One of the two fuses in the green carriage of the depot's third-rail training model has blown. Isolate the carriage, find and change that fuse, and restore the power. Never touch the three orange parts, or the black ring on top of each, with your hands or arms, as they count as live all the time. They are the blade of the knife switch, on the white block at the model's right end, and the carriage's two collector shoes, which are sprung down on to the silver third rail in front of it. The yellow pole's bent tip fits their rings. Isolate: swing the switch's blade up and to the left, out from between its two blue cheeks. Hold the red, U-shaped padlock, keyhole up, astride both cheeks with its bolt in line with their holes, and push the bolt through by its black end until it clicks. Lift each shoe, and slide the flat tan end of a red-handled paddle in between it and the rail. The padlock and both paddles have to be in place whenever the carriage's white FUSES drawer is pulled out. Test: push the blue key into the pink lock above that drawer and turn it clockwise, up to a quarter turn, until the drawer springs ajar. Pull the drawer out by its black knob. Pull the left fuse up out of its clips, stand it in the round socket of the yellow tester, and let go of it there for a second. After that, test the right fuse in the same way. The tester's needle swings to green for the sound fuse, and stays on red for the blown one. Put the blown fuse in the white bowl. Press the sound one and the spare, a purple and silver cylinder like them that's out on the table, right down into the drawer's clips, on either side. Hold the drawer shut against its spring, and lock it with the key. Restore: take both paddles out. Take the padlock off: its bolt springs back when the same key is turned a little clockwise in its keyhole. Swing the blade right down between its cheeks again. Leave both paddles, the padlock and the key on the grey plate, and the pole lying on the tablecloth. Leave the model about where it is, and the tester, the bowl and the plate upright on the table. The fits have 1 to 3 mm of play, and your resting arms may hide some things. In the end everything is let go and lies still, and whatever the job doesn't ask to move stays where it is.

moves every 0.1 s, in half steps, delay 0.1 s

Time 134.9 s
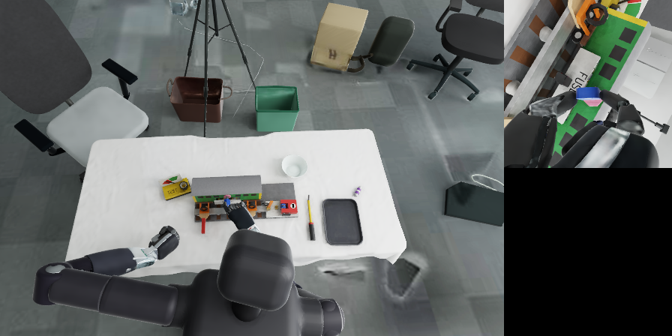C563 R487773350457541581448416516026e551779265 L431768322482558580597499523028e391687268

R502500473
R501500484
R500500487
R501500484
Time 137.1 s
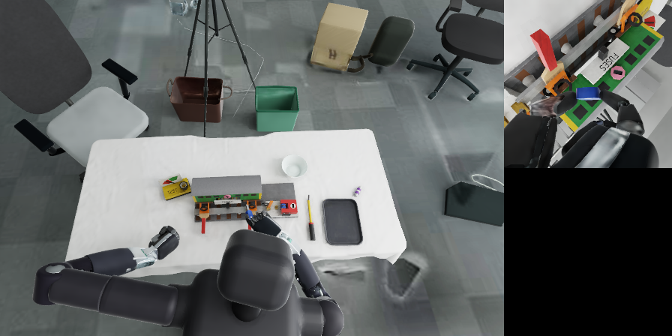C563 R514773337450546574427432493026e578776257 L431768322482558580597499523028e391687268

R554516482509496476490
R557522477513498470490
R543518480509498478490
R540518480506500478490
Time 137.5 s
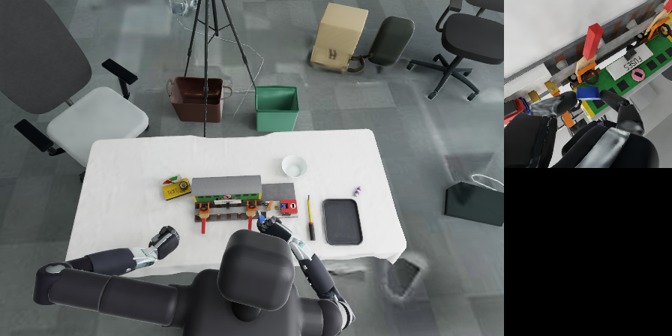C563 R524777333457549576416447487026e589771253 L431768322482558580597499523028e391687268

R549524475510502470490
R551532471509502463490
R545532471508504464490
R541530474508506464490
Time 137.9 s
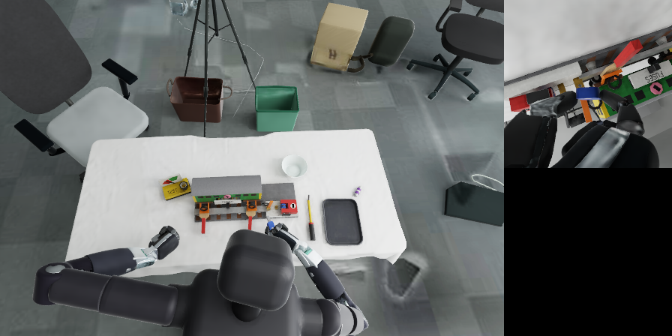C563 R533781329469551580407467486026e595767248 L431768322482558580597499523028e391687268

R536532475505506464490
R530534477503506468490
R524534479502506473490
R516528485503504480490
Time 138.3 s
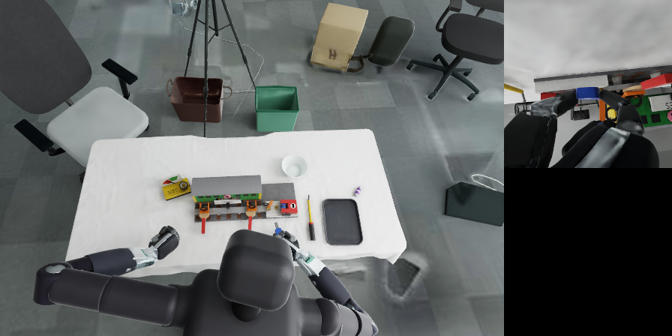C563 R541789324489554584401494490026e600762245 L431768322482558580597499523028e391687268

R508526491503502490490e517484510
R504526495e518486517
R504524499
R503520500499500498490
